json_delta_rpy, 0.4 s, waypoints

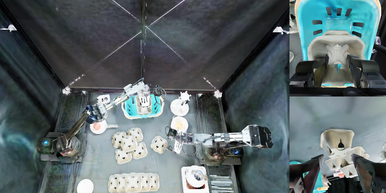R 26 -170 85, 6 62 -78, -94 31 17, 60. L 278 -10 165, 3 -6 -100, 99 17 2, 38. Camera -223 -3 1254, 44 -1 -90, 2 -100 2

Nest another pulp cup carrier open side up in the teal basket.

{"right": {"grip": 1.00}, "left": {"position": {"x": -0.5, "y": 0.6, "z": 0.1}, "rotation": {"roll": 0.3, "pitch": 0.1, "yaw": -0.1}, "grip": 0.99}}
